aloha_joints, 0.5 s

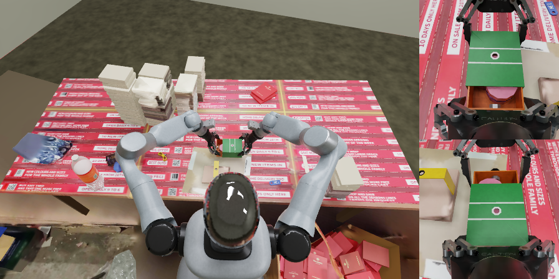R joints -126 -65 61 73 80 1 -49, 560 -87 50, 1 51 -86, 100 -1 0, 92. L joints 139 61 -91 -73 -61 20 49, 561 14 55, 0 -51 -86, -100 0 1, 101. Camera -154 36 1192, 56 3 -83, 3 -100 -2
[2.422, 1.063, -1.592, -1.282, -1.070, 0.346, 0.859, 1.00, -2.191, -1.134, 1.068, 1.280, 1.389, 0.022, -0.852, 0.91]

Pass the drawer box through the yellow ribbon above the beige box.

[2.415, 1.028, -1.581, -1.284, -1.054, 0.322, 0.883, 1.00, -2.191, -1.134, 1.068, 1.280, 1.389, 0.023, -0.852, 0.51]
